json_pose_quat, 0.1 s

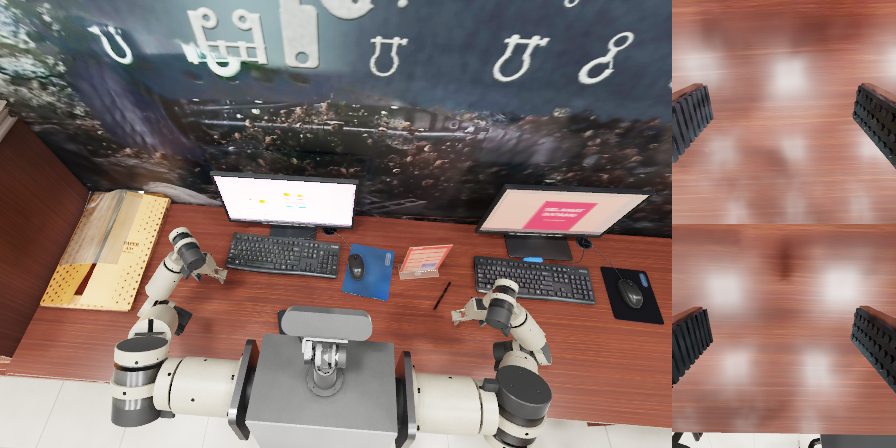R 281 -453 111, -2 0 -100, 2 -100 0, 76. L 375 444 100, -2 -1 -100, -4 -100 1, 76. Camera -84 -19 1308, 52 2 -86, 7 -100 1
{"right": {"position": [0.281, -0.453, 0.111], "rotation": [0.000, -1.000, -0.010, 0.010], "gripper": 0.076}, "left": {"position": [0.375, 0.444, 0.100], "rotation": [0.003, 1.000, -0.021, -0.010], "gripper": 0.076}}

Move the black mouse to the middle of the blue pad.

{"right": {"position": [0.284, -0.446, 0.111], "rotation": [0.000, -1.000, -0.010, 0.004]}}
